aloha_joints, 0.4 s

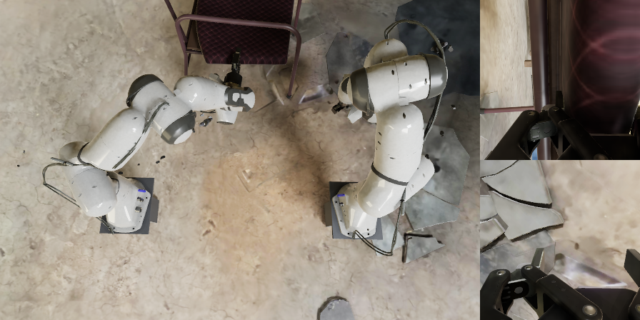R joints 37 32 -40 -140 -86 183 54, 460 -489 -22, 26 -27 -93, -52 77 -37, 88. L joints -57 55 13 -99 134 113 -80, 650 24 87, 99 -14 6, -6 0 100, 60. Camera -184 -11 1222, 28 1 -96, 2 -100 -1
[-0.991, 0.966, 0.218, -1.725, 2.344, 1.974, -1.395, 0.67, 0.649, 0.567, -0.702, -2.439, -1.497, 3.201, 0.951, 0.99]

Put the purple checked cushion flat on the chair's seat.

[-0.989, 0.961, 0.215, -1.733, 2.347, 1.982, -1.396, 0.99, 0.649, 0.567, -0.702, -2.439, -1.497, 3.201, 0.951, 1.00]
